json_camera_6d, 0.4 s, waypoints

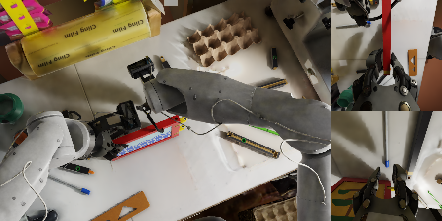R -21 -23 1071, -12 9 99, 89 -43 14, 33. L -114 79 932, 46 8 88, 38 88 -28, 19. Camera 1063, 0 -30 -95
{"right": {"position": [-0.021, -0.023, 1.071], "rotation": [-0.436, -0.900, 0.026, 0.892, -0.428, 0.142], "gripper": 0.033}, "left": {"position": [-0.114, 0.079, 0.932], "rotation": [0.803, -0.459, -0.381, 0.375, 0.885, -0.276], "gripper": 0.019}}

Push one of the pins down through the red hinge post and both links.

{"right": {"position": [-0.024, -0.019, 1.106], "rotation": [-0.445, -0.895, 0.027, 0.888, -0.437, 0.144], "gripper": 0.034}, "left": {"position": [-0.114, 0.079, 0.932], "rotation": [0.802, -0.460, -0.381, 0.376, 0.885, -0.276], "gripper": 0.003}}
